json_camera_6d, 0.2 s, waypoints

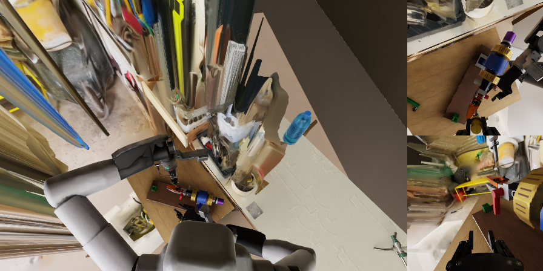R -120 354 1143, -85 -39 34, 51 -54 67, 28. L -123 196 1037, 5 58 81, 25 78 -57, 20. Camera 1202, 1 -47 -88
{"right": {"position": [-0.120, 0.354, 1.143], "rotation": [0.072, -0.745, -0.663, 0.514, -0.542, 0.665], "gripper": 0.028}, "left": {"position": [-0.123, 0.196, 1.037], "rotation": [0.967, -0.232, 0.102, 0.248, 0.780, -0.574], "gripper": 0.020}}

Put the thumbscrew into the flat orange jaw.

{"right": {"position": [-0.120, 0.354, 1.143], "rotation": [0.074, -0.745, -0.663, 0.514, -0.542, 0.666], "gripper": 0.027}, "left": {"position": [-0.122, 0.202, 1.042], "rotation": [0.969, -0.207, 0.134, 0.246, 0.793, -0.557], "gripper": 0.000}}
